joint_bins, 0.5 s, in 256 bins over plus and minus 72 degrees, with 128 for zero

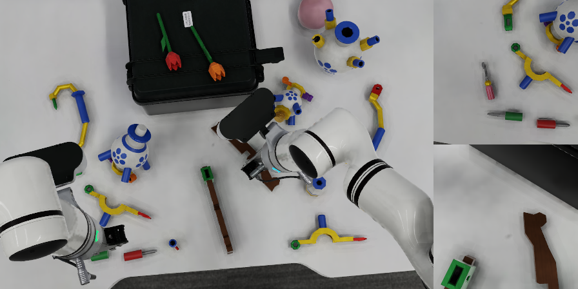R joints 55 122 -125 -30 51 46 -5, 395 -56 16, 19 17 -97, 64 -77 0, 22. L joints -46 -80 139 110 -62 -84 -86, 238 193 164, 1 0 -100, 24 -97 0, 21. Camera 160 27 977, 27 -1 -96, -5 -100 0

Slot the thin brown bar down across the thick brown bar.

120 113 126 100 131 141 120 0 135 130 118 126 123 133 116 89
